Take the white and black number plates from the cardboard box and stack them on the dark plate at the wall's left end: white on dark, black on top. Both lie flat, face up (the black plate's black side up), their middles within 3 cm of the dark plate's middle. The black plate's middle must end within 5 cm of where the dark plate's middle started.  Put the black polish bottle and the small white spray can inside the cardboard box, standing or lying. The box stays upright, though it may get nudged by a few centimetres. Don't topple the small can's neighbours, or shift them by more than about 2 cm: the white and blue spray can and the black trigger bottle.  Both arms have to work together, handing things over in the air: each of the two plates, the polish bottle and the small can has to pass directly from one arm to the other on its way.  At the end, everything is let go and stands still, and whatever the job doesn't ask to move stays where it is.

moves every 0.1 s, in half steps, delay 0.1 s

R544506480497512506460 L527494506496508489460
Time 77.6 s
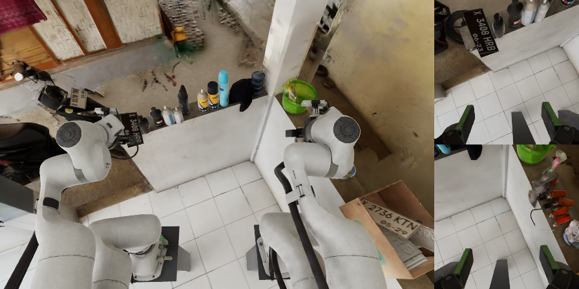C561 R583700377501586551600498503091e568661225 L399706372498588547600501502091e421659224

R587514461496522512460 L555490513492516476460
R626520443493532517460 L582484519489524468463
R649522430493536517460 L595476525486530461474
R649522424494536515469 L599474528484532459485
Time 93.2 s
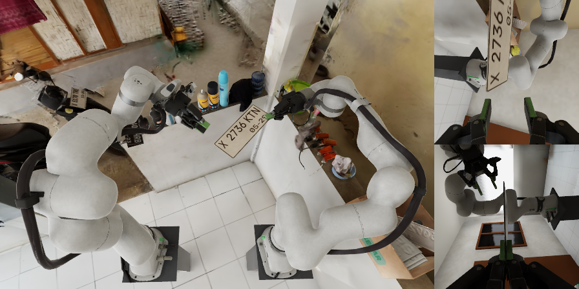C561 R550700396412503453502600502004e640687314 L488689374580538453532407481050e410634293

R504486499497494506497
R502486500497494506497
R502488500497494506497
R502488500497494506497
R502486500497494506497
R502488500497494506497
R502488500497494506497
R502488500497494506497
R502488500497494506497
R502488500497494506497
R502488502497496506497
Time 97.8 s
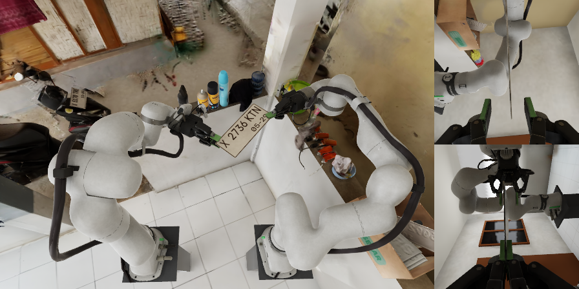C561 R550698396413500451500600500004e639687315 L501702367586496449495400499050e421637307

hold
hold
hold
hold
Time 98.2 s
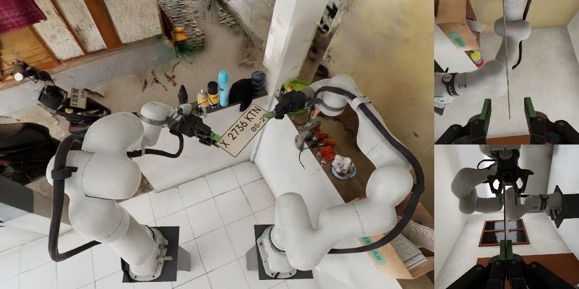C561 R550698396413500451500600500004e639687315 L501702367586496449495400498050e421637306

hold
L500500500500500502460
L500500500500500502460
L500500500500502502460
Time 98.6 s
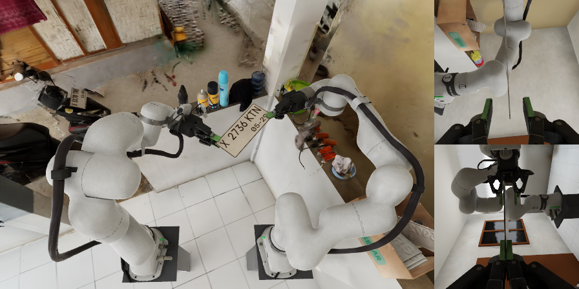C561 R550698396413500451500600500004e639687315 L501702367586497450495400498035e421637306

L500500500498502502465
L500500500498502502476
L500500500498502502486
hold
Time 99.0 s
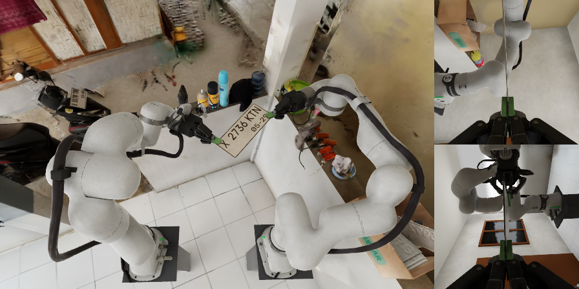C561 R550699396413500451500600500004e639687315 L501701367586497450495400498004e421637306

hold
hold
hold
hold
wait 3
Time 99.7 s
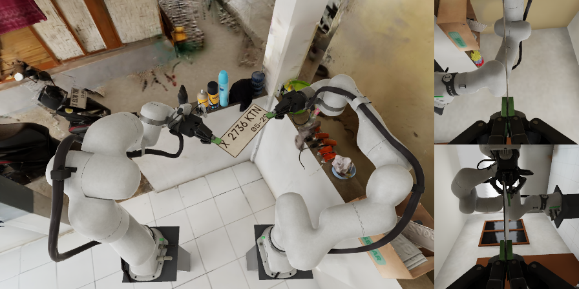C561 R550699396413500451500600500004e639687315 L501701367586497450495400499004e421637306

hold
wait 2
R500500498500498500533
R500500498500498500533
R543500521498502500531
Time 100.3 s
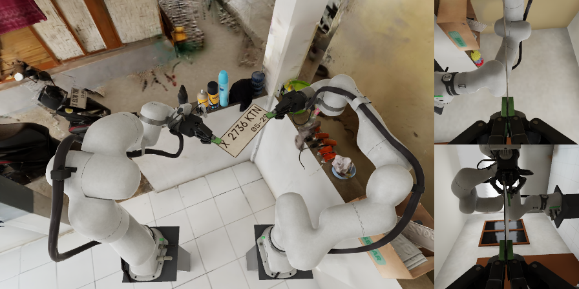C561 R551698396413500451500600500021e639687315 L501702367586497449496400500004e421637306

R586502544498504498520
R618502535494520489511 L453504517502492498497
R630506520489534478500 L408508532502482498497
R627510493485544469500 L367514546502474498497
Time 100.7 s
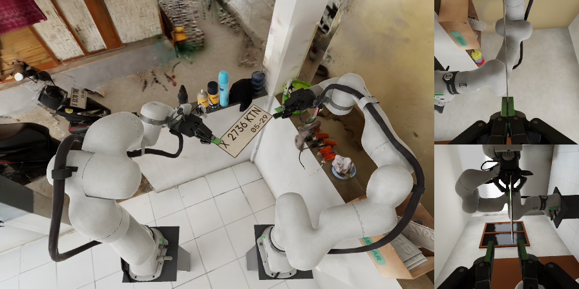C561 R563697400409500458500600499036e640686310 L498703368587498451498400500004e420637307

R619514474483550463500 L347514549503468496497
R607518466482556457500 L343514544503468494497
R594522466479558454500 L348514537503468494497
R588528469477558452500 L355516534505470495497
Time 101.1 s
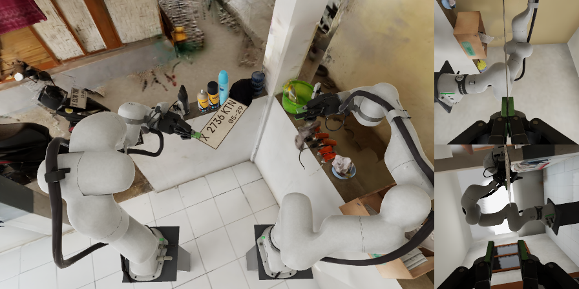C561 R584695395402508481510599491036e641680291 L474705378594499465499400500004e415637307

R587532473477558452500 L357520534505470495497
R589534475477558454500 L357526534505470495497
R593534476477558454500 L357530536505470495497
R597536473475558456500 L354534538505470497497
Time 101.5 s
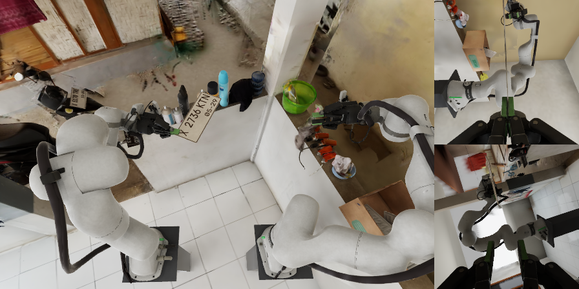C561 R599695389403524507522595478036e633670270 L452708384598498480498400501004e411638309

R600536471472558457500 L354536540507472497497
R602536467472560459500 L354538540506474499497
R605534464470560461500 L352540540506474499497
R606534458467560463500 L352544540506474501497
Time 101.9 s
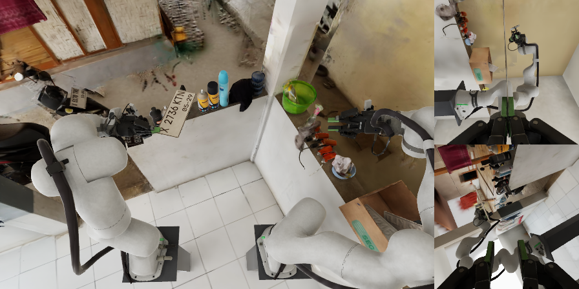C561 R614696383414541530528588461036e621662256 L430713389600498495498400501004e408641316

R607534452467560465500 L352546540506474501497
R605536448465560466500 L352546540506472499497
R606536444464560468500 L350546541507472497497
R607536438464560470500 L350548541509472497497
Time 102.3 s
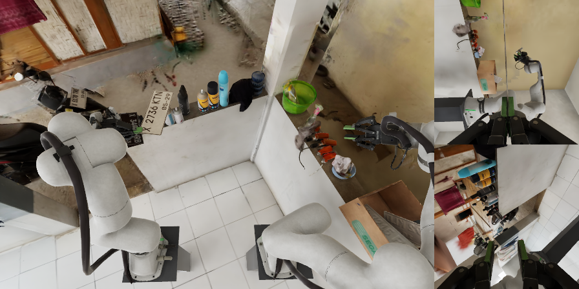C561 R629698374431557545526577442036e607656247 L408720394600500509499400502004e403647326

R607534436464560472500 L348552541508472499497
R608534432464560474500 L350554539508472499497
R610532430464560474500 L350554537508472499497
R610530430464560474500 L351556535508474499497
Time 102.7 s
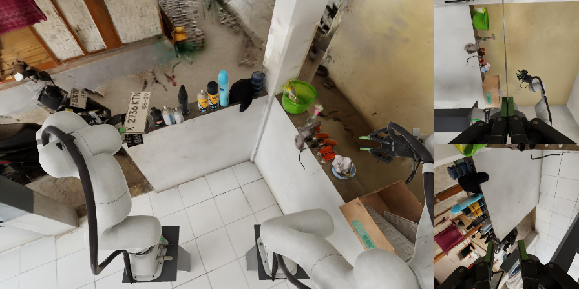C561 R644701363451570551515565425036e594652243 L386727398597500523500400502004e395656335

R610528428464560474500 L351556533508474499497
R611528426461560476500 L355566534508474499497
R609528424461560476500 L361574537508476499497
R608528420461560478500 L386596541509480497497
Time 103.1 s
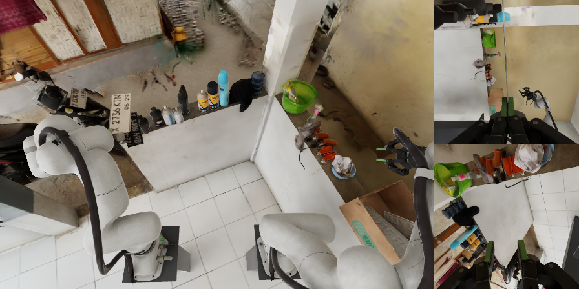C561 R660704350475584549495549413036e583647244 L363739403593501537501400501004e382668341

R606526415461560480500 L410616545507484497497
R601526410460560482500 L446636548507490497497
R600526406460560484500 L470648550506494501497
R596526402458560485500 L486654552508496503497
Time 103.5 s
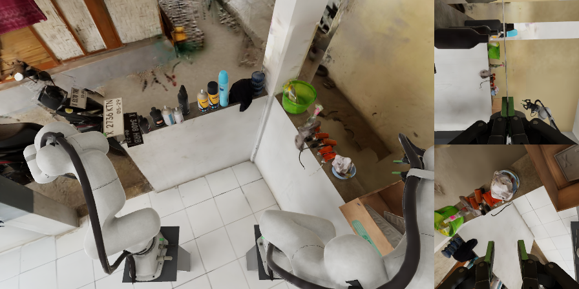C561 R671707338490591539475536410036e577644248 L356756407591499541498400502004e374681344

R595524397458560485500 L490654551508496503497
R593522395457560487500 L486606538510496504497
R592518393457558489500 L480560525510496504497
R592516391457558489500 L475522516509494505497
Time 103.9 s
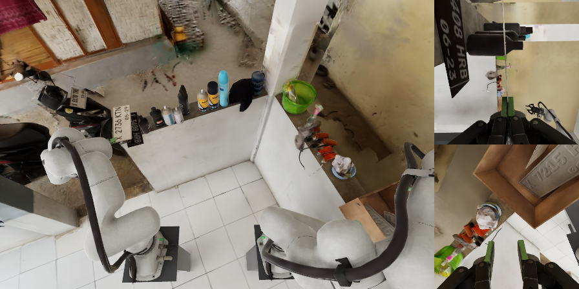C561 R681712323501597523451521415036e574640255 L358775412592498540497400503004e370694348

R592516389457558491500 L474500512509494505497
R590516389457558491500 L478492513509492505497
R591514387455558491500 L480494509507492505497
R591514385455558491500 L485496508508492503497
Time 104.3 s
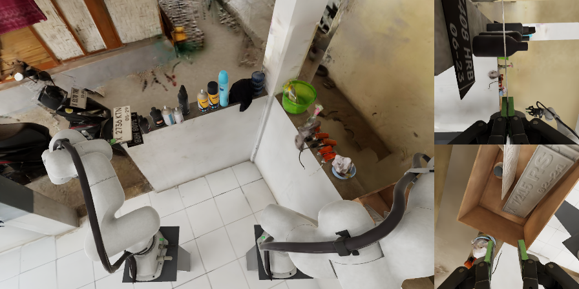C561 R691716307505600504429507430036e575637265 L357775412592499540498400502004e369697348

R593514385455558493500 L485496508508492503497
R593512383455558493500 L485496508508492503497
R593512381453556493500 L485496508508492503497
R574502412462540494500 L485496508508492503497
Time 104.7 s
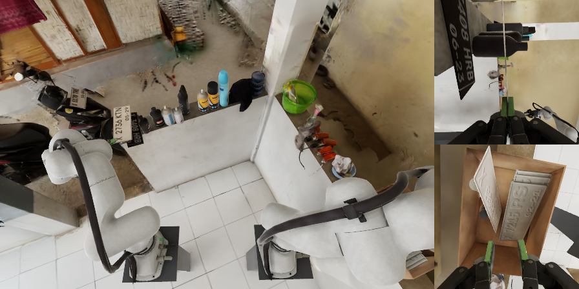C561 R702720289504599483411496454036e582635278 L356775413592499540498400501004e369697347

R553494446473524494500 L485496508508492503497
R536488475483512495500 L487496508506492503497
R524484488489506494500 L491496507504494503497
R518482491493504495500 L495496505
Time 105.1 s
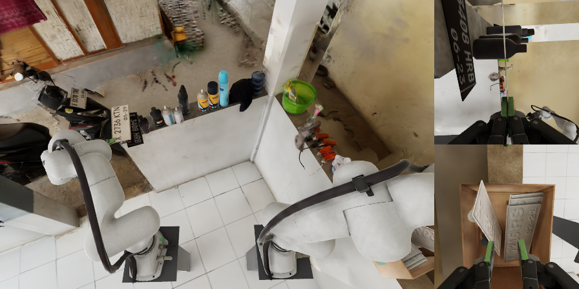C561 R705721285503597475408493460036e586635286 L355775413591499542499400499004e368697347

R516482490495504495500 L499496506
R514482490495504495500 L501496506
R513482492495504495500 L501496504
R513484492495502495500 L499496504
R511484492494502497500 L500494502
R511484492494502497500 L500494502
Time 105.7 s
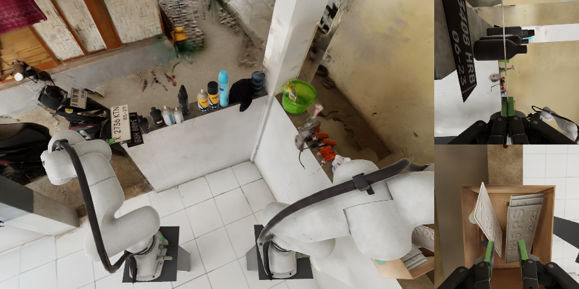C561 R706721285503597475408493461036e587635286 L355776413591499542499400499004e368697347

R511484492494502497500 L500494502
R511484492494502497500 L500494502
R511484492494502497500 L500494502
R511486494494502497500 L500494502
R507490493 L500496502
R505494495 L502496500
R503498496
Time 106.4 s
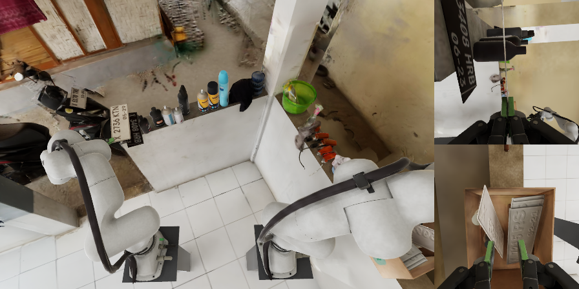C561 R707719284504596474408493462036e587636287 L354775414591499542500400498004e368696347

R501498496
R501498496
R501498496
R501498496
R501498496
hold
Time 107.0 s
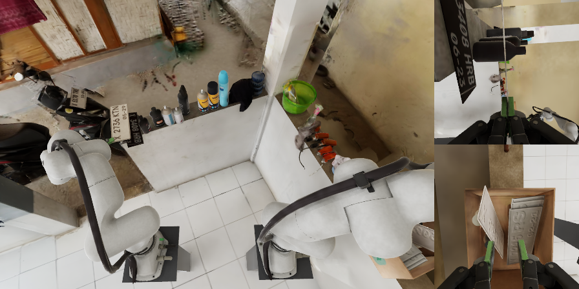C561 R707719284504596474408493462036e587636287 L354775414590499543500400499004e368696347

hold
hold
hold
hold
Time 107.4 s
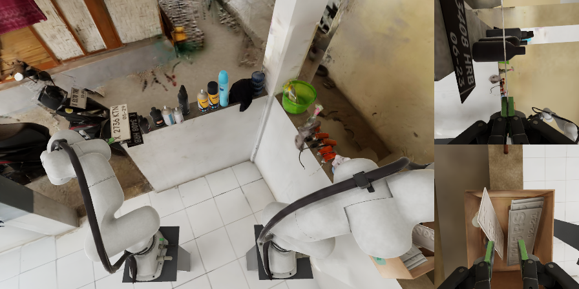C561 R707719284504596473408493462036e588636288 L355775414590499543499400499004e368696347

hold
R525512508499496506500 L514528504
R550524514496494514500 L525552508
R551526512496494514500 L525550508
R567536510489492517500 L529566507500500500497
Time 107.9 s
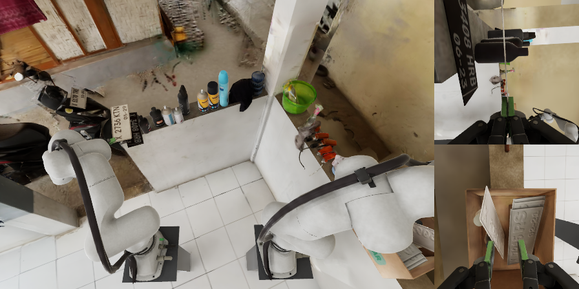C561 R710720285501596473408491462036e592638293 L357778415590499544499400499004e368696347

R577542510487490520500 L531580507
R564550502491490517500 L527582506
R552558494494492513500 L523580506
R530560487496494510500 L514570504
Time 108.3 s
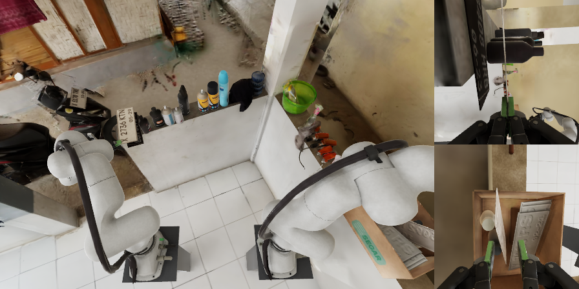C561 R718727286495594467410481460036e602643306 L362787416590499544499400500004e369700348

R515556484501496506500 L505562505
R510548485504496501500 L499544504
R510542489507494497500 L495530505
R509540493509494497500 L491520505
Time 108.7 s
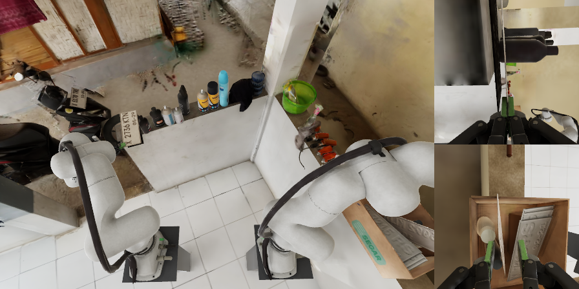C561 R719735282491593464411477461036e607647310 L364793416589500545499400500004e369703349

R506532499509494497500 L491516505
R506528501509494497500 L491516503
R508526501509494495500 L491518503
R508528501509494495500 L492518501
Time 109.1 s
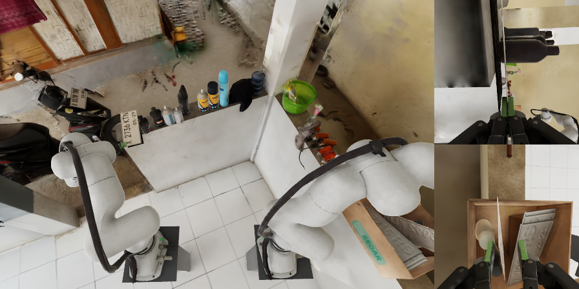C561 R718738281491593464411476461036e608648311 L364793416589500545500400500004e369704349

R508530501509494495500 L492518501
R506532499509496497500 L492518501
R506530501509496497500 L492518501
R508524501509496497500 L492518501
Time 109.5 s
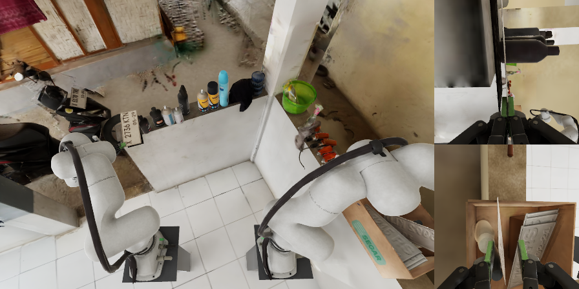C561 R718740280491593464411476461036e608648311 L364793416590500545500400500004e369704349

R510518504509494495500 L492516501
R509512505509494495500 L494510501
R509510507509494495500 L496502499
R507510507509494495500
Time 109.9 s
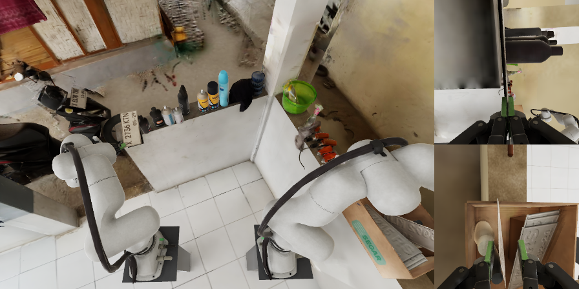C561 R718741280491593464411476461036e609648311 L363795417590499544500400499004e368707349

R507510507509494497500 L498498498
R507510507509494497500 L498496498
R507510507509496497500 L499496496
R507510507509496497500 L499496496
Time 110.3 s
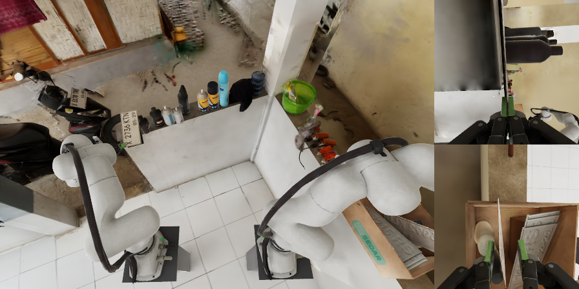C561 R718741280491593464411476461036e609648311 L363795417590499544500400498004e368707349

R507510507509496497500 L501496496
R507510505509496497500 L501496496
R507510505509496497500 L501496496
R507510505509496497500 L501496496
R507508507509496497500 L501496496
R507508507509496497500 L501496496
R505508505507496497500 L501496496
R505506505507496497500 L501496496
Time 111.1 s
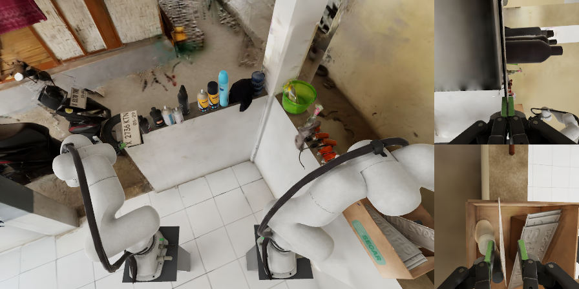C561 R718742280491593465411477460036e609648311 L363795417590499544500400498004e368707349

R505506505507496497500 L501496496
R505506505507496497500 L501498496
R505506505505496497500 L502498498
R505506505505496497500 L502498498
R504506503505498497500 L502498498
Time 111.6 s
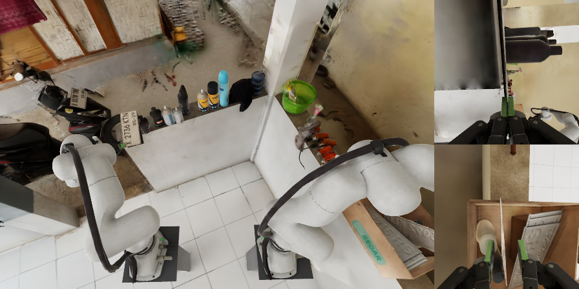C561 R719742280492594466411478459036e609648311 L362795417590499544500400498004e368707349

R502504502 L502498498
R502504502 L502498498
R500504502 L502498498
R499504504
R499502504
R499502504
R501502504
R499502504
R499502504504498499464 L502498500500500500540
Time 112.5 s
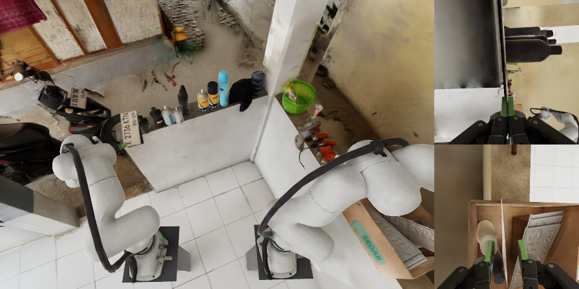C561 R719742280492594466411478459036e609648311 L362795416590499544499400499004e368707349

R499502504504498499464 L502498500500500500540
R499502504504498499467 L502498500500500500540
R499502504504498499478 L500500502500500500533
R499502504504498499488 L500500502500498502523
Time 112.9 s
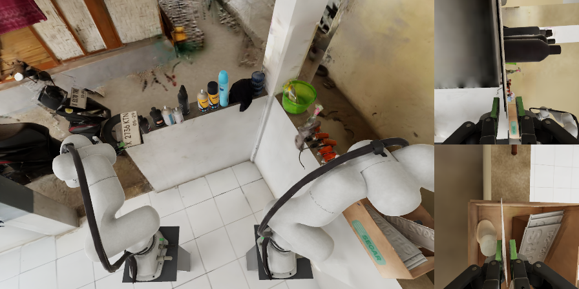C561 R719742280493594466411478459004e609648311 L363795416590498543499400499037e368707349

L500500502500498502513
hold
hold
hold
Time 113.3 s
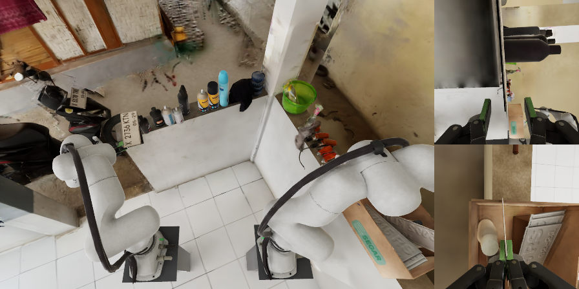C561 R719743281493594467412479458004e609648310 L363795416590498544499400499050e368707349

hold
hold
hold
hold
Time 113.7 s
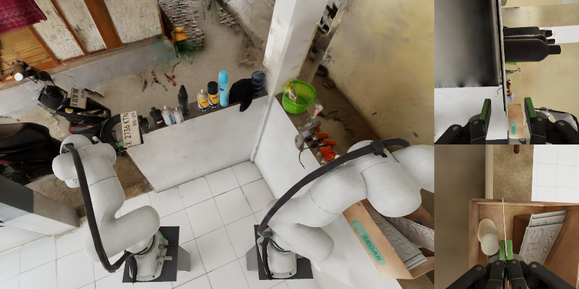C561 R719743281494594468412480458004e608648310 L362794416590498544499400499050e368707349

L502504502
R502466502 L504506474
R502432502 L509506445
R504394501 L513504419
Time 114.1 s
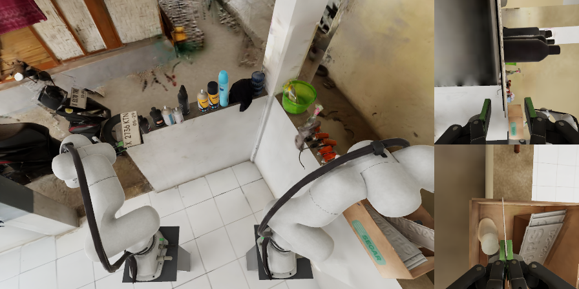C561 R719741281494595468411480458004e607647309 L363795414589499545499400499050e368706349

R502366498 L515500401
R503340494 L525488395502504500500
R504330490493500503497 L530476395502506500500
R501324492491500503497 L549456408502510500500
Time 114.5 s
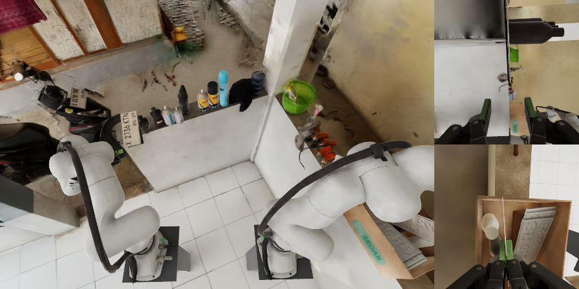C561 R720723283495596471411482457004e605645306 L364796400589500545500400500050e369701348

R501324494491500503497 L563440421502514502500
R487336516496492501497 L581422448501518504500
R474348536502484498497 L592410468501522506500
R446388571511472496497 L596404481501524508500
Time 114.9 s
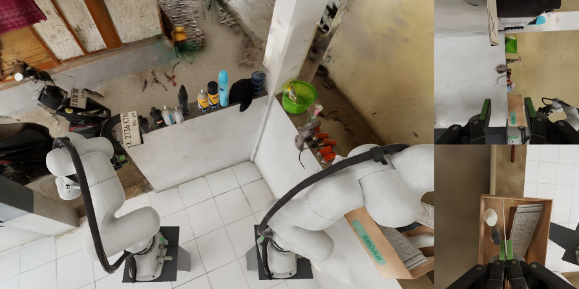C561 R720700285497597474413485453004e601642302 L373788392592501539501400501050e373690348

R424422599517462493497 L596404485500524510500
R403456618524456492497 L592408484498522512500
R391482627530452492497 L588412483498522512500
R391498627534452489497 L586414483498520512500
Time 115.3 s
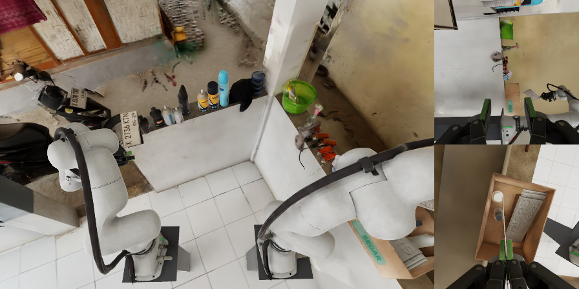C561 R710689302506599485424494435004e590637292 L388774391596504528504400500050e384676347

R391506627536452487497 L583414485496520512500
R392510625536454487497 L581414484494520511500
R392510625536454487497 L581412486494520513500
R390512621536452489497 L581412486496520514500
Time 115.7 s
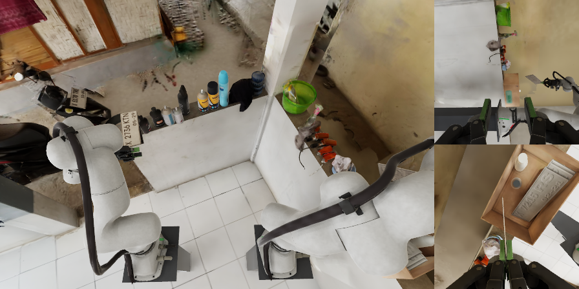C561 R695688322513599507443513419004e577635274 L402762389598507518507400500050e393663341

R391514617536450491497 L581412486496522514500
R387516612537450494497 L579414486496522514500
R383516611539450496497 L577414486496520514500
R378516607540450500497 L577416486498520516500
